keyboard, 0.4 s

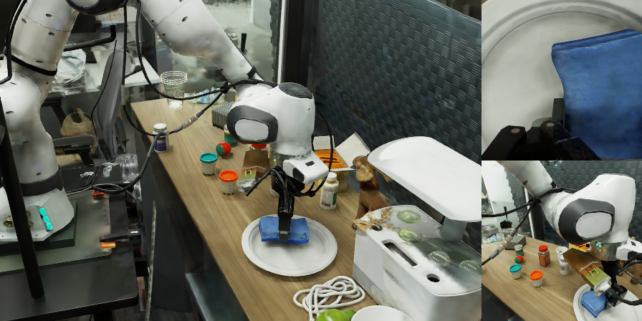R 109 707 916, -1 100 -1, 12 1 99, 58. Camera 745, 1 50 87, 100 -1 0

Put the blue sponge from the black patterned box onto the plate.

> f6 x18
